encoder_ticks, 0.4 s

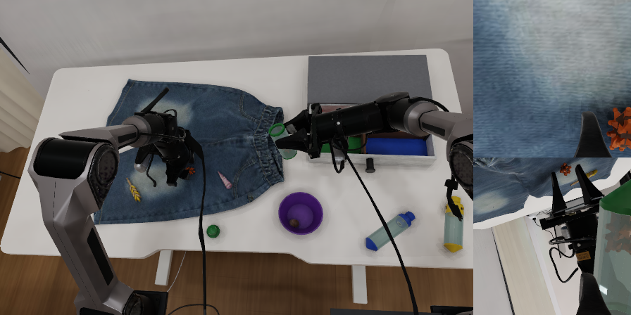R joints 17 125 -73 87 63 64, 359 15 178, -3 93 -35, -95 9 31, 35. L joints -7 120 -63 3 36 -92, 346 268 34, -1 0 -100, 99 -13 -1, 41. Camera 1 1 856, 41 15 -90, 5 -99 -14
2243,3469,1218,3040,2763,2776,35,1964,3412,1334,2082,2454,1000,41

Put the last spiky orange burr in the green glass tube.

2243,3469,1218,3040,2763,2776,0,1963,3420,1343,2083,2432,1000,42
